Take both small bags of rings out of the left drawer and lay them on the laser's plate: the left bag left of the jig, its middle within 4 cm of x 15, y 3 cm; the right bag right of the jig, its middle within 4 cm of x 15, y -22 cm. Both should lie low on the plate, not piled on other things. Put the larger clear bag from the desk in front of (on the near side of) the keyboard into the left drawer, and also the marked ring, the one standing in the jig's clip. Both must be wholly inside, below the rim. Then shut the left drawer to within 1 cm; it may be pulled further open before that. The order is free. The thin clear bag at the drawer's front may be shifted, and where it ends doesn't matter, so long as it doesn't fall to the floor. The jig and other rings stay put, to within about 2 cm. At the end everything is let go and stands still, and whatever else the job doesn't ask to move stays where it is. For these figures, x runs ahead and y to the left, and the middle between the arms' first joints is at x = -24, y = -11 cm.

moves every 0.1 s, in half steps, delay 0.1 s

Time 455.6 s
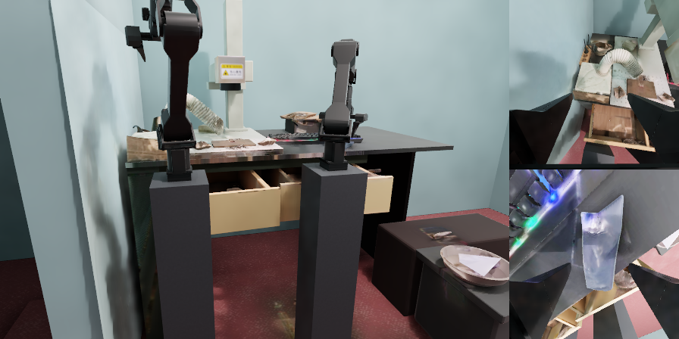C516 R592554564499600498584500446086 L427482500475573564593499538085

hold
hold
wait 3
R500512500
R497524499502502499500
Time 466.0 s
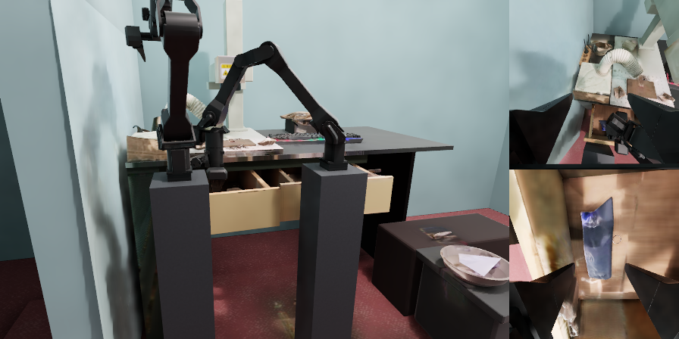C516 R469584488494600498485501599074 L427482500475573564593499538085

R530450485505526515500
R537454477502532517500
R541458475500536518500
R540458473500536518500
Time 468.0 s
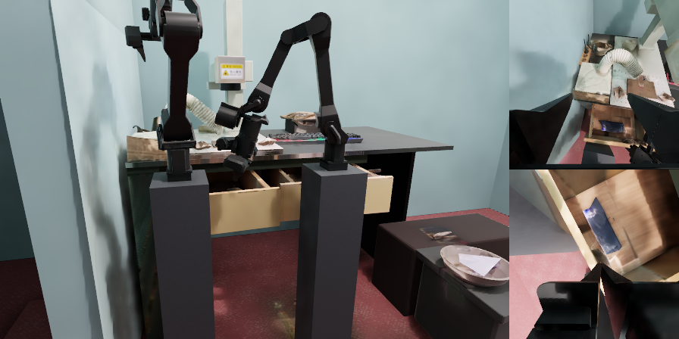C516 R485573476471595512524495597000 L427482500475573564593499538085

R518516482505510509500
R510508488503506505500
R510508488504506507500
R515512486505508509500
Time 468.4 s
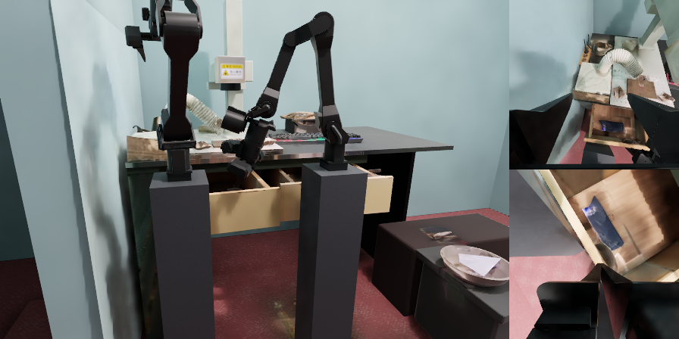C516 R488576473466593516530494595000 L427482500475573564593499538085

R520514481505510511500
R510508488503506505500
R507514492502504504500
R506522495504504504500
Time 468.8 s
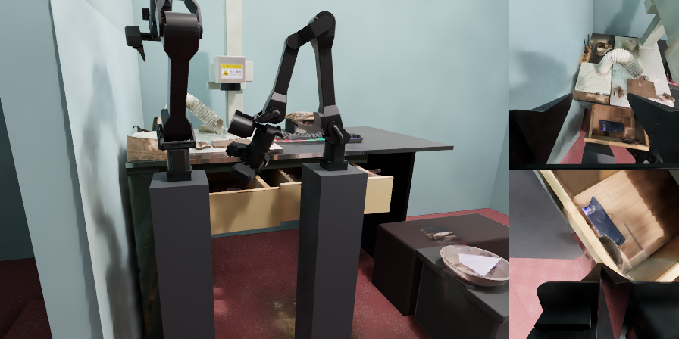C516 R490578470463591520535493594000 L427482500475573564593499538085

R509528491504504504500
R509528491504506504500
R504516494504504503500
R501518502
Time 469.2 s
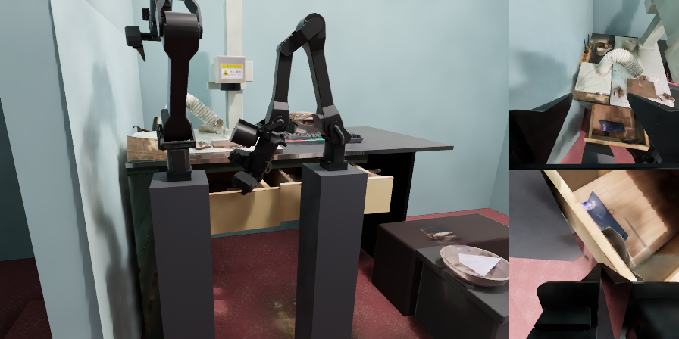C516 R491583469461589524538492592000 L427482500475573564593499538085

R499524507
R498528510
R499528507
R497516517500504504500
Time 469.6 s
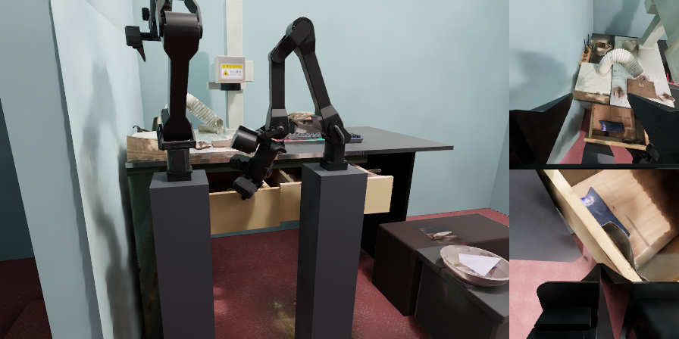C516 R491588471461589524538492592000 L427482500475573564593499538085

R493504526502510508500
R495500530503512510500
R493500530503512510500
R493500530503510510500
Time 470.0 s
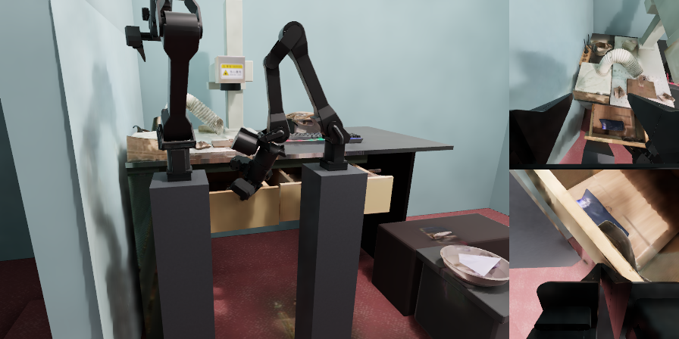C516 R489588475457586527544494589000 L427482500475573564593499538085

R495500530503512510500
R495500530503512510500
R494500532503512510500
R493500535503512510500
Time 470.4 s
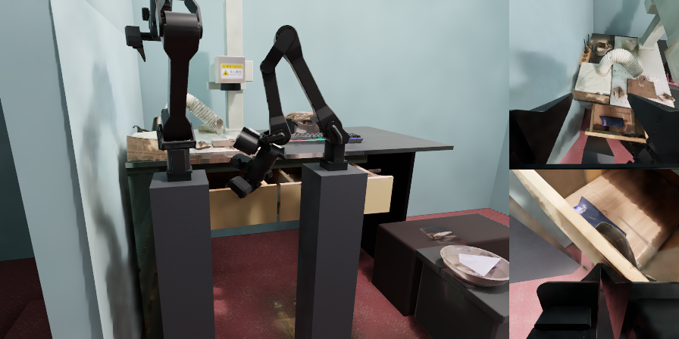C516 R488588482453582532552497585000 L427482500475573564593499538085

R496500531505512509500
R495500530505512509500
R496500531503512510500
R494500532503512510500
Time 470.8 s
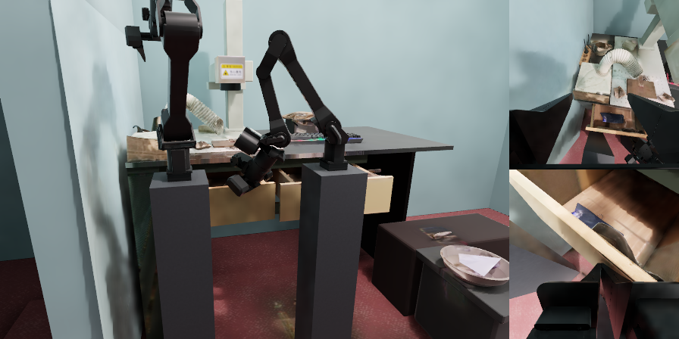C516 R486588488450578537559499581000 L427482500475573564593499538085

R495500534503512510500
R495498530503512510500
R496500531503512510500
R493500530503512510500
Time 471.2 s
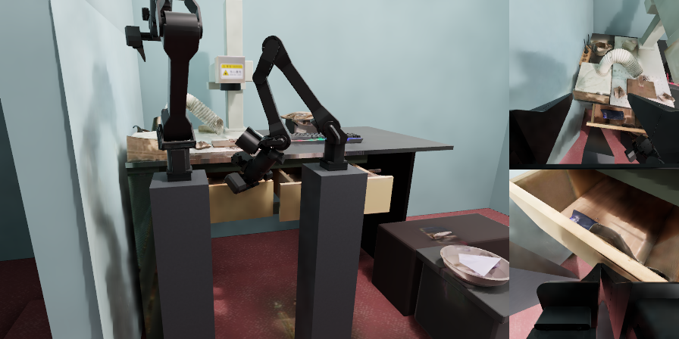C516 R485588493448575542564501577000 L427482500475573564593499538085

R492500533503514510500
R494500532503514510500
R495498530503512510500
R495500530503510510500
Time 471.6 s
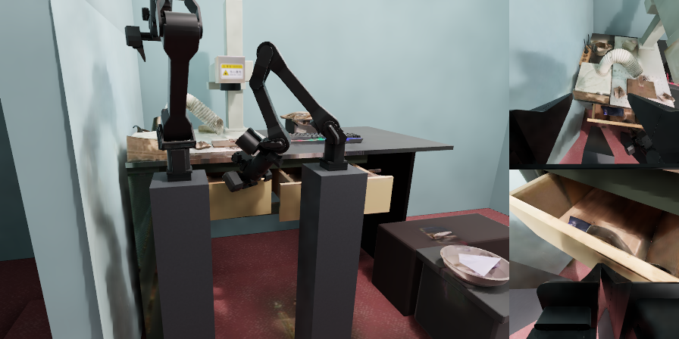C516 R484588498447571547570505572000 L427482500475573564593499538085

R493500530503510510500
R494500532503512510500
R492498533503514510500
R493500530503512510500
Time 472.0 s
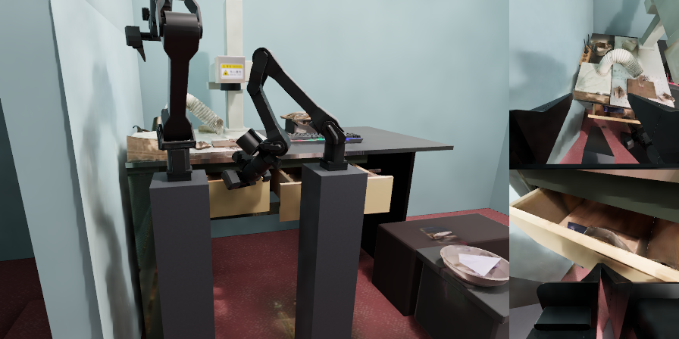C516 R482588504446566552574509566000 L427482500475573564593499538085

R495500530502510508500
R493498530501508506500
R492498533501508506500
R494500532501508506500
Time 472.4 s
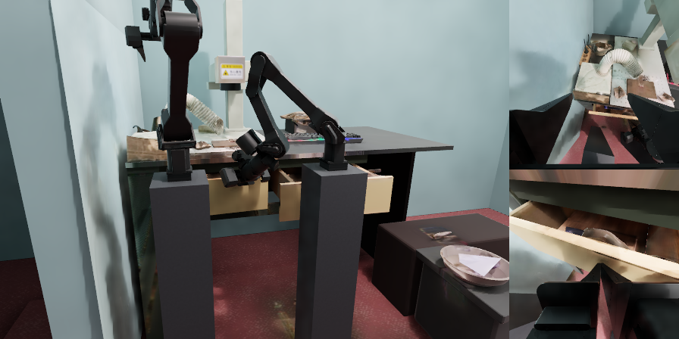C516 R481588510446563555578512562000 L427482500475573564593499538085

R495500525500506504500
R497500521
R496500522
R498500514
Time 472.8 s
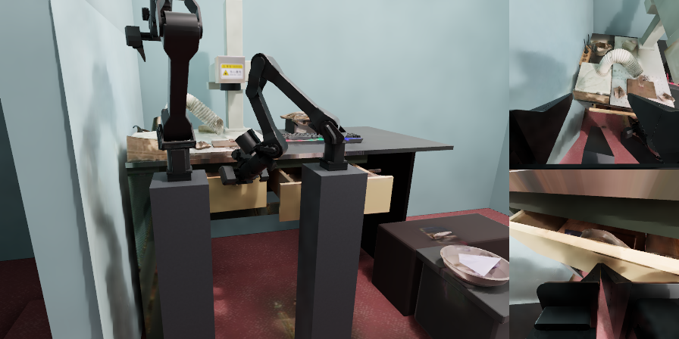C516 R480588515446562557579514560000 L427482500475573564593499538085

R501500506
R511482481495498498500
R520466463489498496500
R531446455482496496540
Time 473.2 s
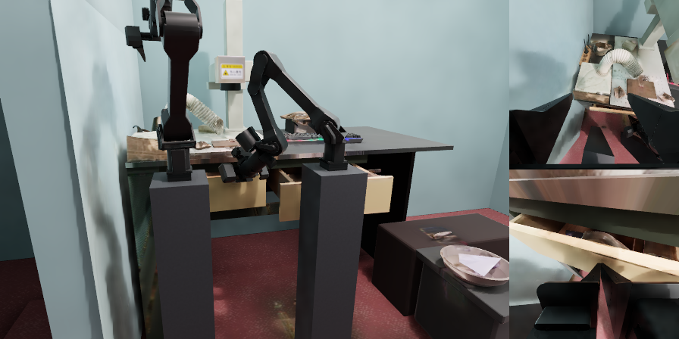C516 R482584512447564555579515560000 L427482500475573564593499538085

R540438455477494494540
R545434455474494493540
R542432454474494493540
R525458474484498495539
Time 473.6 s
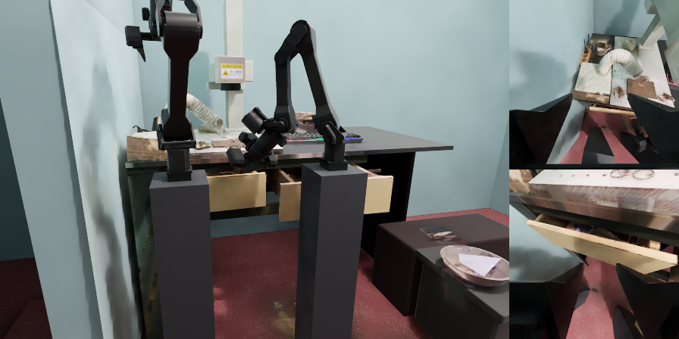C516 R491570503448576540578522559070 L427482500475573564593499538085

R511488490494498496527
R498498501501500502506
R497498504
hold
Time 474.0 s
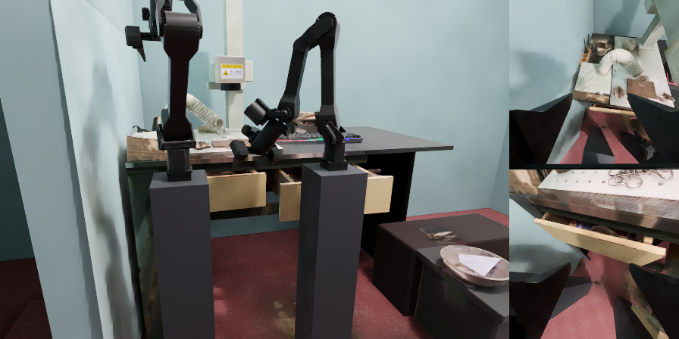C516 R491569502448576539577523559086 L427482500475573564593499538085

hold
hold
hold
hold
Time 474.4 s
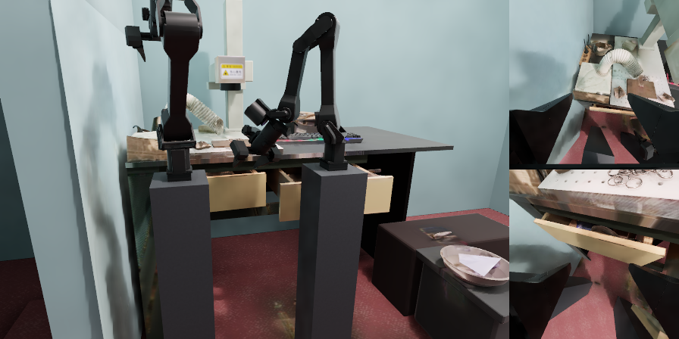C516 R491569502448576539577523559086 L427482500475573564593499538085

hold
hold
hold
hold
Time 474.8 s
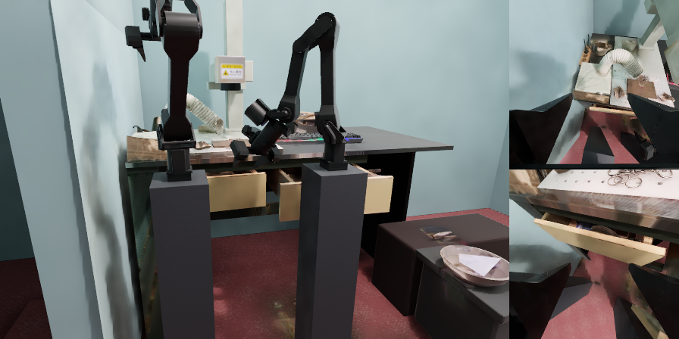C516 R491569502448576539578523559086 L427482500475573564593499538085

hold
hold
hold
hold
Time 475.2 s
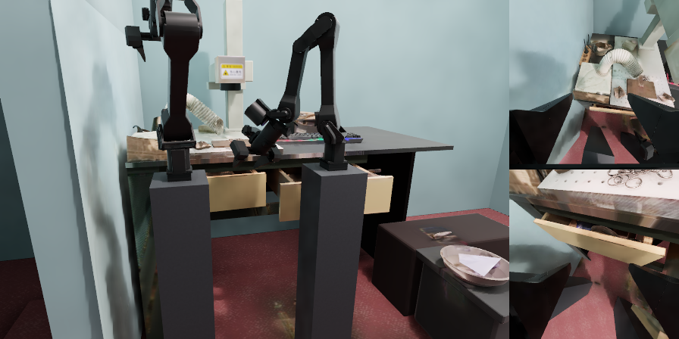C516 R491569502448576539578523559086 L427482500475573564593499538085

done
